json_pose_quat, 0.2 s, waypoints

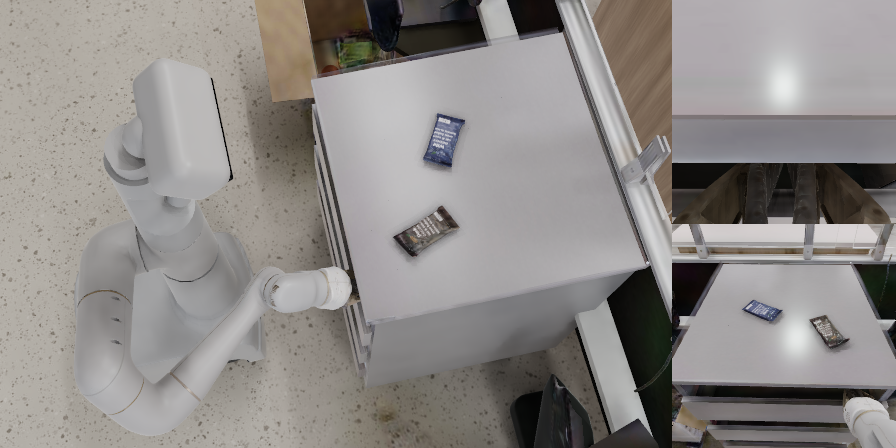R 414 -211 -112, 84 -2 -55, -2 -100 0, 0. Camera 216 -677 1769, 8 32 -94, 97 -23 0
{"arm": {"position": [0.414, -0.211, -0.112], "rotation": [0.006, 0.880, -0.008, 0.475], "gripper": 0.000}}

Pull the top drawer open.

{"arm": {"position": [0.401, -0.211, -0.118], "rotation": [0.005, 0.901, -0.006, 0.433]}}
